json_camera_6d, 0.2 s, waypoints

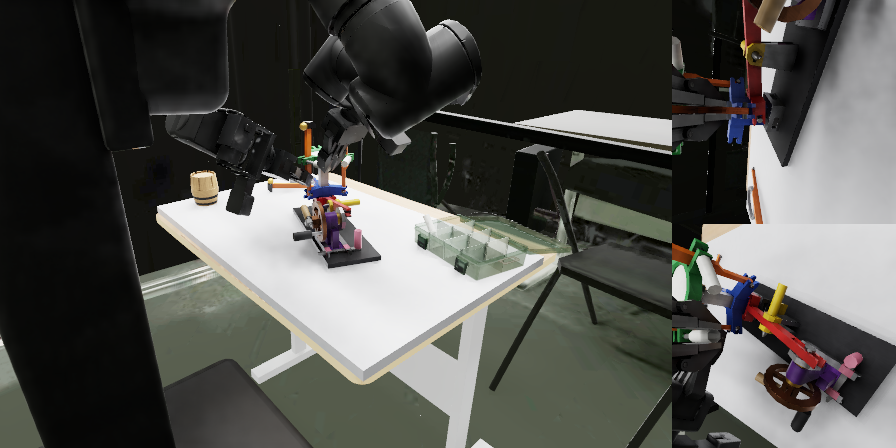R -17 -129 896, -38 65 66, -68 28 -67, 14. L -72 -102 962, 56 24 79, -75 -25 61, 8. Camera 402, 0 -92 -40
{"right": {"position": [-0.017, -0.129, 0.896], "rotation": [0.623, 0.709, -0.332, -0.683, 0.284, -0.673], "gripper": 0.014}, "left": {"position": [-0.072, -0.102, 0.962], "rotation": [-0.345, 0.938, -0.040, -0.751, -0.250, 0.610], "gripper": 0.008}}

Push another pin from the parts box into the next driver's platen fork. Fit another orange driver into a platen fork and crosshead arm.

{"right": {"position": [-0.017, -0.130, 0.898], "rotation": [0.625, 0.708, -0.329, -0.682, 0.290, -0.671], "gripper": 0.000}, "left": {"position": [-0.072, -0.103, 0.962], "rotation": [-0.345, 0.938, -0.041, -0.751, -0.250, 0.611], "gripper": 0.000}}
